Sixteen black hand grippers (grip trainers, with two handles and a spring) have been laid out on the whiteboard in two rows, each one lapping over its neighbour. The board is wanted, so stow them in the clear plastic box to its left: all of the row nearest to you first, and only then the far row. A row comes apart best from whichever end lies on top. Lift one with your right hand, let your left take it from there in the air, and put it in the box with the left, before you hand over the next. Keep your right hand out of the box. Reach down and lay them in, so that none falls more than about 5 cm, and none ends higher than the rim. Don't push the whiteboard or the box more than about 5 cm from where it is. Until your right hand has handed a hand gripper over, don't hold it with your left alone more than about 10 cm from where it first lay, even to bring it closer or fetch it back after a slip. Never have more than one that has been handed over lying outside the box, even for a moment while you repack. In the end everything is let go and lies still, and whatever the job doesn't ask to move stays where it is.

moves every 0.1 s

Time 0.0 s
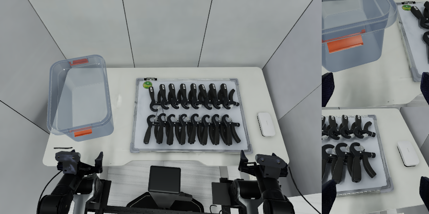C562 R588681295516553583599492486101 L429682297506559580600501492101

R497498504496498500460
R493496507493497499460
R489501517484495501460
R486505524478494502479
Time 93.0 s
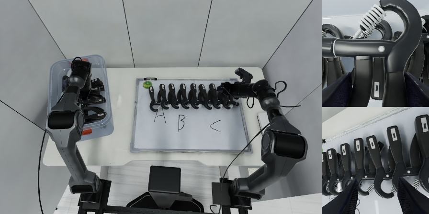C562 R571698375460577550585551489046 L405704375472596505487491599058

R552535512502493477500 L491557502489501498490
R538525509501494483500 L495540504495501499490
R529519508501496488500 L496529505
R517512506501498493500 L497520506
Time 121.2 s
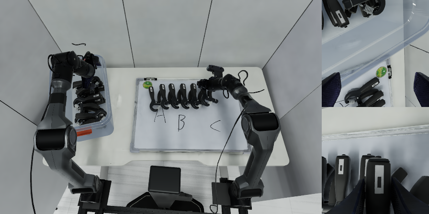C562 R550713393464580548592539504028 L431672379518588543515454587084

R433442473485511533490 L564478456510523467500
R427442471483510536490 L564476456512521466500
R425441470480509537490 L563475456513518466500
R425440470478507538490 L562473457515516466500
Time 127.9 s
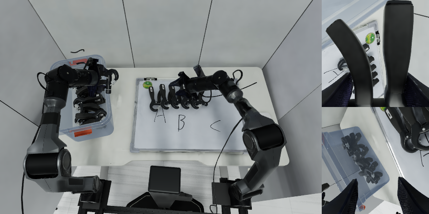C562 R515685369428564528553576463046 L439664370529580553513442580057

R566544521524499466500 L413529516482473536490
R566543521523497465500 L417531515482472535490
R565540520521494466500 L432540512482475528490
R564538520519493467500 L445548509482478522490
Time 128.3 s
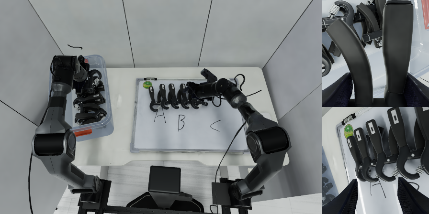C562 R531698372449577538577561480046 L416673376489590541507459591057

R557532518516492471500 L462563503481483513490
R549526516514493475500 L474573500480486507490
R537518513510495481500 L482575496481489503490
R529514511507497486500 L485575494482490501490
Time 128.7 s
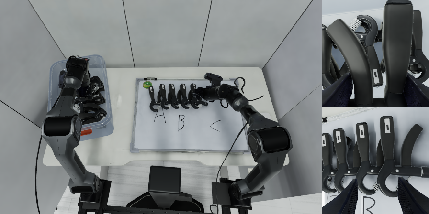C562 R546707374468583545593538497046 L407698378475595516493482598057

R520509510504499492500 L487564493487493501490
R515506508503500495500 L489552495491495501490
R512505507502501497500 L492537497495497502490
R510505507 L494526498497499502490
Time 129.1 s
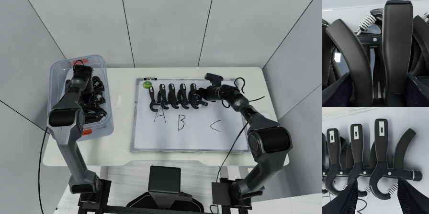C562 R547707375470583546594534500046 L406714376475597505488492599057

R510504507 L495517498
R510504507 L495512498
R508504506 L495508497
R505503504 L495506496
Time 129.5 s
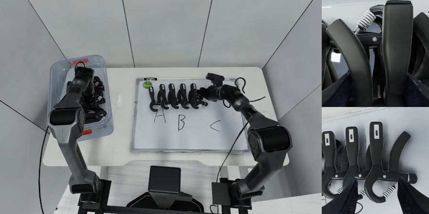C562 R550708376472583548595533499046 L406716377475597505488492599057

R502501502 L495505496
L495504496
L495504496
L495504496
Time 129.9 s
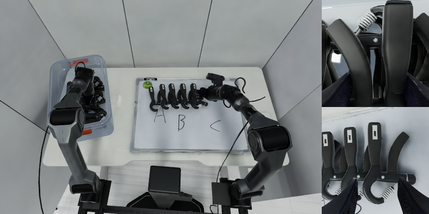C562 R550709376472583548595532499046 L405717376474597505488492599057

L495503497
L497502498
L498502498
L498502498
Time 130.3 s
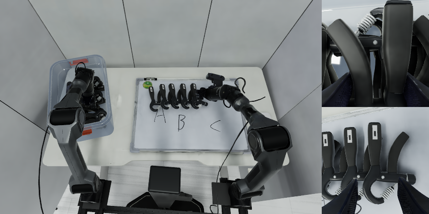C562 R550709376472583548595532499046 L405717377473596505488491599057

L499502498
L499501498
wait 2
R498503507 L500500500500500500521
R497507514 L500498501500500500521
R492516529499500500500 L500498501500500500516
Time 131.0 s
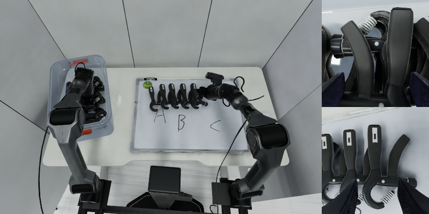C562 R550710379472584547595532499046 L404717376473596505488492599075

R489523540498500500500 L502497501
R486531545 L503493501
R484536543 L503491501
R485535532 L504482502502501500500
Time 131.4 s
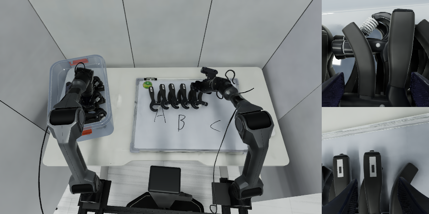C562 R547721395473584547595532497046 L404717376473596504488492599076

R486530522 L506473504503502500500
R489520513 L510458505506504500500
R491511509 L513446506509506501500
R493503505501500500460 L519437507513508501500
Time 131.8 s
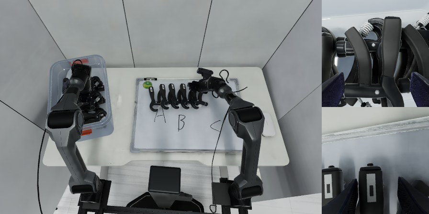C562 R545728399473585545595532497046 L404709376472596508489489599076

R495501502500500500460 L524432507515509501500
R496500500500500500469 L529431505517511500500
R497499500500499500473 L531433502517512498500
R497493499500499500474 L536441497515514492500
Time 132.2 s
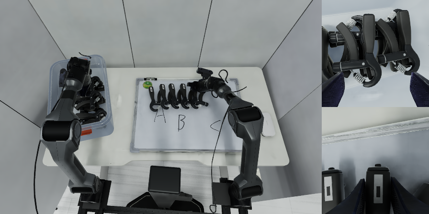C562 R545729400473585546595532496027 L411687378473592528499471596076

R498488499500499500474 L541449492513516487500
R498474496500499502490 L550460485511519479509
R497461494499500503490 L556468479509522474509
R487445489498503509490 L560474476509524470505
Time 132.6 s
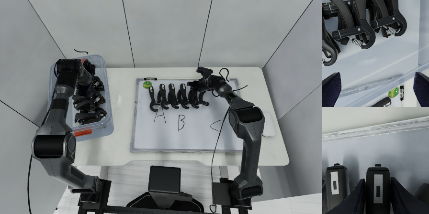C562 R544724398472586544594533497027 L424676372499592538509462592084

R478436485496506515490 L562474475511524468500
R461434476492508524490 L565473475514523466500
R445436468488509531490 L566471475516522465500
R433437462483509537490 L566468475518520464500
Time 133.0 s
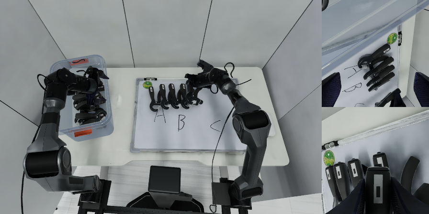C562 R533707392457581540583553484027 L442671361542581541513450586084

R428437460480508539490 L565466475520518464500
R427437459478505540490 L562465476521514465500
R427435459477503540490 L559464477521511466500
R428434458475500539490 L548466481519507470500
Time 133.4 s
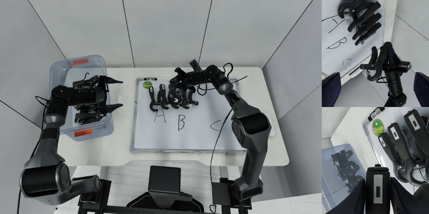C562 R510691382429565529554575462027 L461665352574552543503434575084

R428433457473498538490 L539468484517505474500
R435435459474495535490 L528473488514503481500
R441442461475493532490 L521478492512502486500
R456456470481493524490 L513482496509501491500
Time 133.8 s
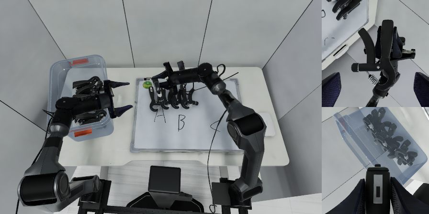C562 R489674372410541514526578443027 L469661348583532545491428569084

R469468477486494517490 L508485498506500495500
R483479485491496511490 L505487499505500497500
R492485489495497507490 L504488499504500498500
R496488492497497504490 L504488499504500498500
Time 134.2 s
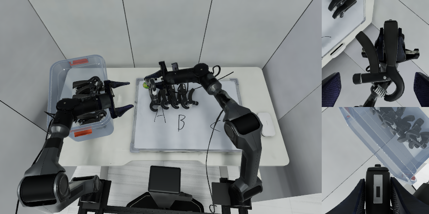C562 R484670370406533510520575437027 L469660348584531545490427568084

R497490492498497503490 L504488499504500498500
R497490492498497503490 L503490500504500498500
R497491492499498503490 L502493501
R497491494499498503490 L501496501
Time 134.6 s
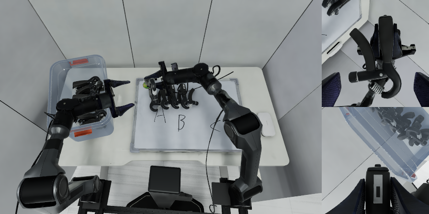C562 R484669369405532508520575436027 L470658348584527546488425565084

R498493496
R499494497
R500496498
R500497499
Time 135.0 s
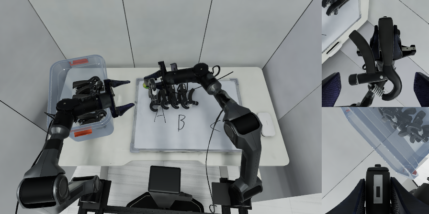C562 R483668368405530507519574436027 L470657348584527546488425565084

R500497499
R500498500
R500498500
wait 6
L508500503499499500500
L516501507499498499500
L531503515497496498500
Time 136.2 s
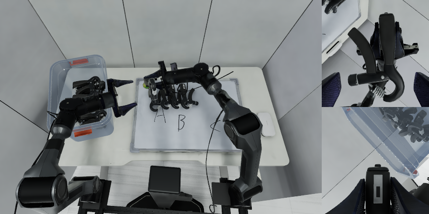C562 R483668368405530507519575436027 L474657348585527546489424564084

L541505521496494497500
L543510524495493497500
L541513524494493497500
L528513520495495499500
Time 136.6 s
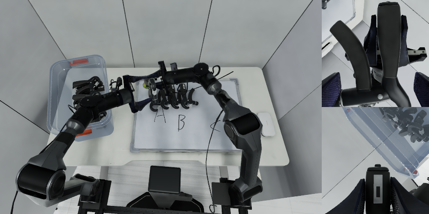C562 R483668368405530507519575436027 L488658354582526551483426565084

L519511515497498500500
L509508509498499501460
L504507505499500501460
L501506503499500500460
